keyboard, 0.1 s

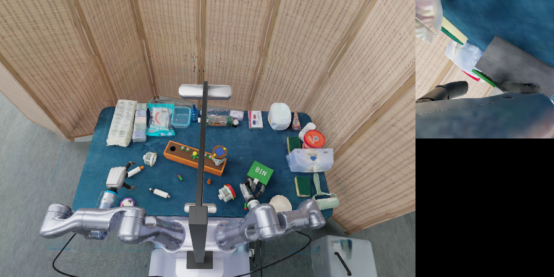R 303 1254 479, 79 32 52, -60 56 57, 47, tips -14 93 126, -23 137 135, -28 82 85, -45 82 78, -63 85 73. L -335 1153 480, 60 72 34, -10 -36 93, 103, tips 0 65 143, 9 159 147, 16 84 79, 34 89 74, 51 88 66. Camera 1331, 2 85 52, 100 -3 0

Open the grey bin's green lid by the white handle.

R> d1 r15 w2 i1 q1 l1 x1 L> x1
